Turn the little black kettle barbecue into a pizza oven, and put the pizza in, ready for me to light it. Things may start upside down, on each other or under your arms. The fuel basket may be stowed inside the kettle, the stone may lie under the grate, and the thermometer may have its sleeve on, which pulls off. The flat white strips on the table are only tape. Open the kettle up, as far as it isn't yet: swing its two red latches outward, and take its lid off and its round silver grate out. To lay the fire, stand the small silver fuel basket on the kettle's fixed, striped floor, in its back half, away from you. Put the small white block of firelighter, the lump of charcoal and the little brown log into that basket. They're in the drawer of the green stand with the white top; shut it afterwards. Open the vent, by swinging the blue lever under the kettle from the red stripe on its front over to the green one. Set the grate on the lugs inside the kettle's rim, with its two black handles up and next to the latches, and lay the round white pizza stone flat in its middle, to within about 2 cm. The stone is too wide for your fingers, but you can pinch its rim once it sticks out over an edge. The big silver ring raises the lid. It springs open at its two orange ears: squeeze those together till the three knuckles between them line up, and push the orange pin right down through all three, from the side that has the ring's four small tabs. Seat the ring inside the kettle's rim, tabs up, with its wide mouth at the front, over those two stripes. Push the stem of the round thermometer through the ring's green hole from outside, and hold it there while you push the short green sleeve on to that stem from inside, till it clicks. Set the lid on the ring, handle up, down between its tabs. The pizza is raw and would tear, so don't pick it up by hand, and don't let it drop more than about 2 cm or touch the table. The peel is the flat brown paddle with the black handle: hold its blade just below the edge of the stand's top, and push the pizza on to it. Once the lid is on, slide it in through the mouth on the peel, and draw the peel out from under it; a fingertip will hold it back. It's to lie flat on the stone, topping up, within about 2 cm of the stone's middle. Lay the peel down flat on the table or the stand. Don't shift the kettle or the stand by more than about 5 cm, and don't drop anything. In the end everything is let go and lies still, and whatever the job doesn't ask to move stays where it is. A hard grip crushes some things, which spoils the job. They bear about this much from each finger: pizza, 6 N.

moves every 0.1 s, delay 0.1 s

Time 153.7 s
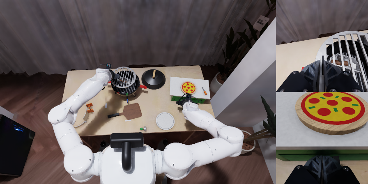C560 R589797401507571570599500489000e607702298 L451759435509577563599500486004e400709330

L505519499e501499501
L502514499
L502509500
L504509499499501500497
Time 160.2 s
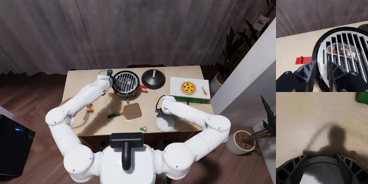C560 R548805372499598519600500505055e599706313 L453767427511578561598500482018e396710326

R500501485 L502492504
R500501491 L502492504
R501501493 L502494503
R501501492 L502497501
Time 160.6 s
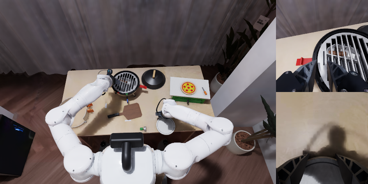C560 R548805368499598519600500505055e601705311 L453766428511577562598500482018e397710327

R501501491 L501498501
R500501491
R500501492
R500501492
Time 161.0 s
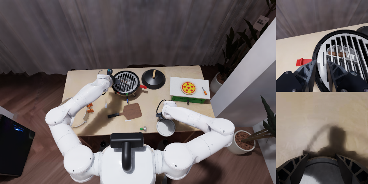C560 R548805365499598519600500505055e601705309 L453766428511577562598500482018e397709327

R501500495 Le499494501
R501500498 Le499494501
hold
hold
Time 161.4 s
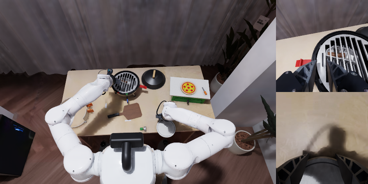C560 R548805364499598519600500505055e602705308 L453765428511577563598500482018e397708327

hold
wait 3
R501479506 L493496494495508506500
R501458511 L487491488490515513500
R514452508510506507500 L474492482490518515500
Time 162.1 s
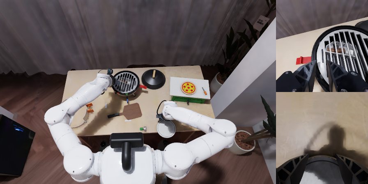C560 R550795366498598520600502504055e605701299 L450764424511584553594508467018e394703326

R529459496516512514500 L468499474490519515500
R538472480516515516500 L457510465489519514540e480464486
R533479477516515517500 L455513461489519513540e481458484
R529489470515514519500 L448517460489518513540
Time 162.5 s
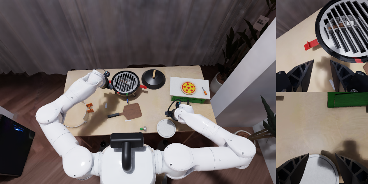C560 R562785361483590541597523489055e610693278 L437767411508592538581516443051e390694323

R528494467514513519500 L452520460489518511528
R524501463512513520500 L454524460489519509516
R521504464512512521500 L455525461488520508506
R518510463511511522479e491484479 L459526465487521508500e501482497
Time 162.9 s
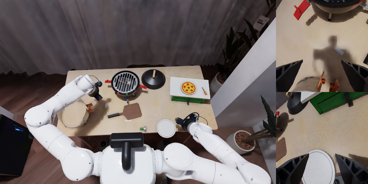C560 R571783348464567565579559482051e608685254 L417778393505598517556512418079e385684318

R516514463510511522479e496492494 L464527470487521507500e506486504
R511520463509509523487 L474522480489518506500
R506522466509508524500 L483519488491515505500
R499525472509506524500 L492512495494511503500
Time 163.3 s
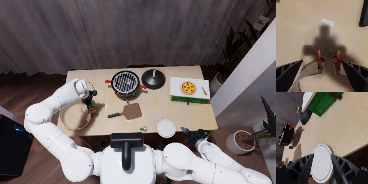C560 R574788335454541578550585485035e608688260 L409786385501600502533502406080e387681319

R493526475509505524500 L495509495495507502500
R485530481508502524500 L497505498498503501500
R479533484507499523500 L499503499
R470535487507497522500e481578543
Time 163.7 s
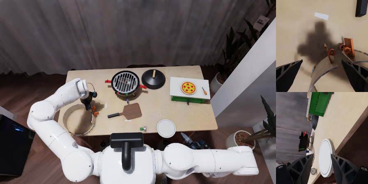C560 R570795331447519583523597493035e609704280 L408788384500600499529499404080e389681321

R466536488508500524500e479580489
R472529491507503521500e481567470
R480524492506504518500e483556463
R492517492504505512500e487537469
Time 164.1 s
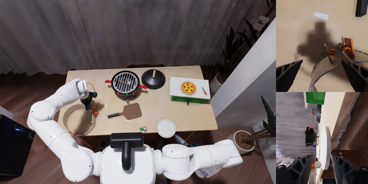C560 R561803330443502582503600499035e605719284 L408788384500600499529499404080e389681321

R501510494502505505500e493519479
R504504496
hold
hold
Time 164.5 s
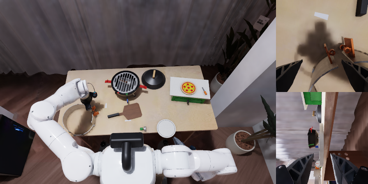C560 R561805328446500584500600500035e603725279 L408788384500600499529499404080e389681321

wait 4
R495499508
R492499514
R490497517
R494498511
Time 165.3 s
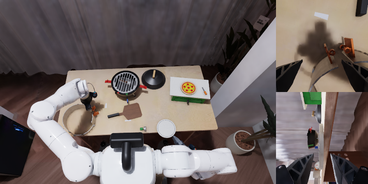C560 R559805332446501584501600499035e603725280 L408788384500600499529499404080e389681321

R495498508
R494499508e500500494
R494499509e500501493
R496499507
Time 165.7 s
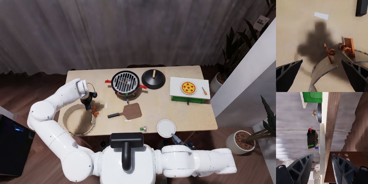C560 R558805335446500584501600500035e603725279 L408788384500600499529499404080e389681321

R495500506
R494500506
R495499507
R496498504500499501465
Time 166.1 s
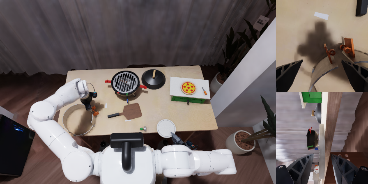C560 R556805337446501584501600500035e603725279 L408788384500600499529499404080e389681321

R497499502500499501465
R499499501500500500478
R499499501500500500491
R499500501500500500491
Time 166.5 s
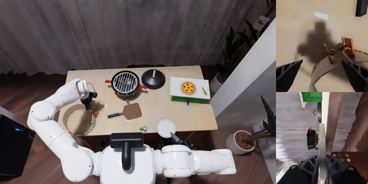C560 R556805337446501584500600500010e604723279 L408788384500600499529499404080e389681321

R499500501500500500491
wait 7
R497479493499499500491
R494458485498498499491
R478453497498498499491
R462460513497497499491
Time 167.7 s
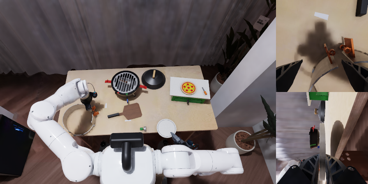C560 R553794334445505583504600496010e608714279 L408788384500600499529499404080e389681321

R455463530498497501491
R458466538500498500491
R458469541501498500491
R459470542500498500491
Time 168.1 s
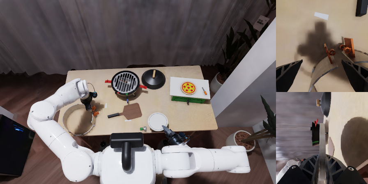C560 R535782347442510581506600492010e609707280 L408788384500600499529499404080e389681321

R459472544
R459473545501499501491
R460475546501498501491
R461475547501498500491
